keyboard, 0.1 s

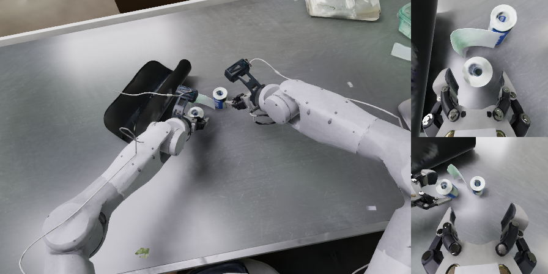R 48 728 518, -45 66 60, 79 0 61, 105. L -107 820 500, 26 67 70, 94 0 -35, 96. Camera 874, -8 89 45, 100 9 0

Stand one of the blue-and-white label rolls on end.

R> x1 L> d1 f1 w1 x1
